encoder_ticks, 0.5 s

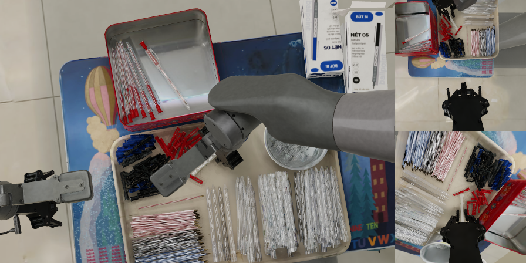R joints 53 9 -112 -63 5 22 43, 298 1 28, -8 11 -99, 82 57 0, 16. L joints 4 59 35 -94 7 9 -51, 242 277 102, 2 -38 -93, -100 -7 0, 0. Camera 158 52 1198, 15 -2 -99, -11 -99 0
2649,2151,771,1333,2106,2295,2532,16,2098,2720,2442,980,2126,2149,1464,0

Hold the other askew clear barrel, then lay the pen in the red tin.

2634,2137,769,1366,2102,2281,2525,16,2098,2720,2442,980,2126,2149,1464,0
